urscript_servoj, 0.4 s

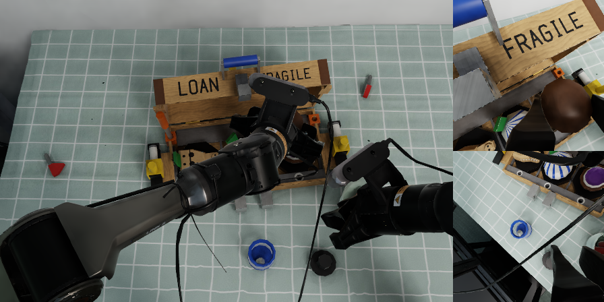R joints 22 60 -41 26 56 -32, 180 -144 168, 21 47 -86, 63 -74 -25, 23. L joints -57 110 -82 38 35 -63, 339 -78 142, 61 -28 -74, -39 -92 3, 58. Camera 3 0 849, 38 3 -93, 0 -100 -3
servoj([0.3862, 1.0416, -0.7227, 0.4529, 0.9810, -0.5511]) # right
rq_move(196) # right
servoj([-1.0015, 1.9137, -1.4281, 0.6597, 0.6112, -1.1026]) # left
rq_move(105) # left

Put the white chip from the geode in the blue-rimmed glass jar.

servoj([0.3838, 1.0405, -0.7201, 0.4358, 1.0052, -0.5378]) # right
rq_move(198) # right
servoj([-1.0357, 2.0994, -1.4535, 0.7955, 0.5395, -1.2819]) # left
rq_move(115) # left
